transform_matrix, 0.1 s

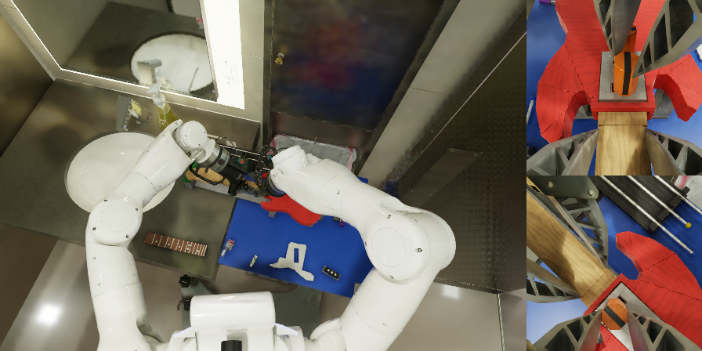R 475 -86 125, 28 15 -95, 44 -90 -1, 15. L 492 -46 83, -21 -68 -70, -95 30 0, 35. Camera 40 -39 1083, 44 -2 -90, -2 -100 1
right matrix: 0.852 0.440 0.284 0.475 0.415 -0.898 0.146 -0.086 0.319 -0.006 -0.948 0.125; gripper: 0.015
left matrix: -0.206 -0.955 -0.213 0.492 -0.670 0.297 -0.681 -0.046 0.713 0.002 -0.701 0.083; gripper: 0.035

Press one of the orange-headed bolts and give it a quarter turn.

right matrix: 0.852 0.439 0.285 0.475 0.414 -0.898 0.145 -0.086 0.320 -0.006 -0.948 0.125; gripper: 0.000
left matrix: -0.206 -0.955 -0.213 0.493 -0.670 0.297 -0.680 -0.046 0.713 0.002 -0.701 0.083; gripper: 0.000
